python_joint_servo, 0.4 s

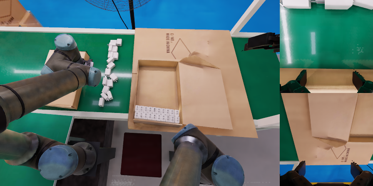R joints 46 -127 111 -95 -70 -40, 377 -356 427, 48 2 -87, -1 100 2, 88. L joints 76 -81 129 -136 -80 -102, 447 383 43, 0 17 -98, -100 1 0, 88. Camera 70 -6 778, 37 4 -93, 6 -100 -2
right.servo_j([0.797, -2.212, 1.934, -1.665, -1.216, -0.692])
right.gripper.move(0.088)
left.servo_j([1.333, -1.421, 2.245, -2.366, -1.402, -1.788])
left.gripper.move(0.088)

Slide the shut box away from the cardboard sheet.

left.servo_j([1.391, -1.456, 2.216, -2.312, -1.398, -1.730])
